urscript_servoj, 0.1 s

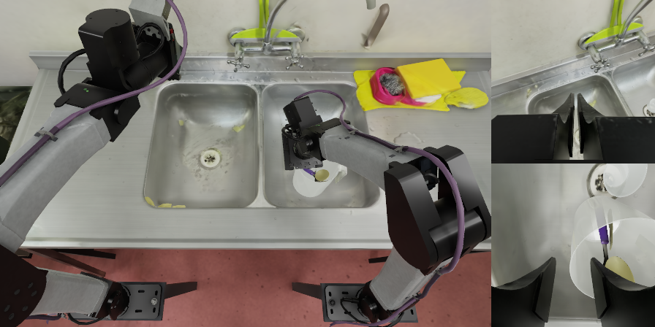R joints 23 112 67 -28 8 17, 349 -154 155, 32 -1 -95, 8 -100 4, 44. L joints -15 95 78 1 5 1, 496 138 430, 90 -33 -28, -35 -94 0, 4. Camera 55 -5 870, 38 0 -92, 1 -100 0
servoj([0.4020, 1.9571, 1.1724, -0.4929, 0.1324, 0.3003]) # right
rq_move(126) # right
servoj([-0.2694, 1.6590, 1.3587, 0.0175, 0.0806, 0.0226]) # left
rq_move(244) # left

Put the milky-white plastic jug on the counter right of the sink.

servoj([0.4034, 1.9590, 1.1425, -0.4482, 0.1247, 0.3043]) # right
rq_move(129) # right
rq_move(247) # left
